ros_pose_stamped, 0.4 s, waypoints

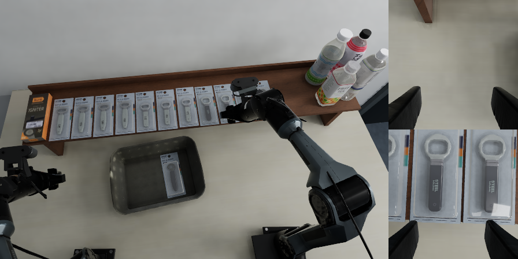R 393 -203 196, 40 5 -92, 6 -100 -3, 66. L 241 393 203, 44 0 -90, 2 -100 0, 67. Camera -3 9 902, 45 -7 -89, -11 -99 2
right_pose: {position: {x: 0.3926, y: -0.2032, z: 0.1964}, orientation: {x: -0.978, y: -0.026, z: -0.204, w: 0.021}}
right_gripper: {position: 0.0663}
left_pose: {position: {x: 0.2413, y: 0.3927, z: 0.2031}, orientation: {x: -0.974, y: -0.011, z: -0.225, w: 0.000}}
left_gripper: {position: 0.0666}

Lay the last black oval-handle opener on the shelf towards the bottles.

right_pose: {position: {x: 0.3073, y: -0.0694, z: 0.1583}, orientation: {x: -0.976, y: -0.043, z: -0.209, w: 0.035}}
right_gripper: {position: 0.0669}
left_pose: {position: {x: 0.2413, y: 0.3928, z: 0.2031}, orientation: {x: -0.974, y: -0.010, z: -0.224, w: 0.000}}
left_gripper: {position: 0.0669}
